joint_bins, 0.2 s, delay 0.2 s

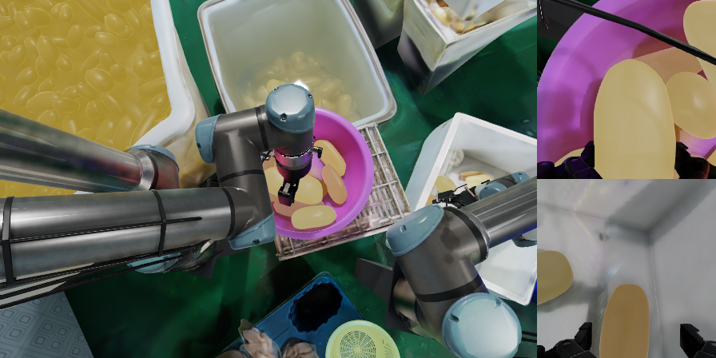R joints 35 5 80 -142 -89 -45, 337 -548 129, -31 45 -84, 24 89 39, 88. L joints 25 -98 141 -130 -103 33, 201 52 723, -22 -5 -98, 97 -13 -21, 79. Camera 81 12 1414, 17 16 -97, 22 -97 -12

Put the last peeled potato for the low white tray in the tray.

128 103 146 135 128 128 255 157 139 107 150 129 116 113
